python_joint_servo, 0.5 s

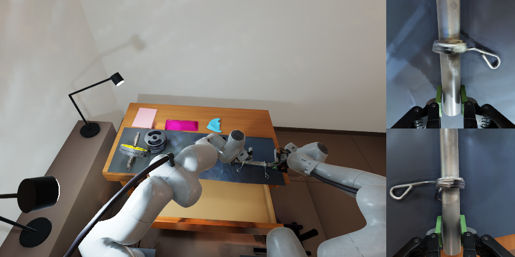R joints 105 -51 -129 -116 -29 149 -98, 581 -483 22, 21 34 -92, 98 -6 20, 27. L joints -39 55 -2 -76 7 142 50, 601 -202 21, 17 -10 -98, -98 7 -18, 28. Camera -64 44 1097, 65 2 -76, 6 -100 3
right.servo_j([1.826, -0.893, -2.248, -2.030, -0.514, 2.600, -1.711])
right.gripper.move(0.027)
left.servo_j([-0.682, 0.956, -0.041, -1.328, 0.116, 2.471, 0.878])
left.gripper.move(0.028)

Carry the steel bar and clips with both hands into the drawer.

right.servo_j([1.771, -0.829, -2.153, -2.022, -0.464, 2.503, -1.708])
right.gripper.move(0.000)
left.servo_j([-0.680, 0.882, -0.047, -1.338, 0.114, 2.425, 0.879])
left.gripper.move(0.000)
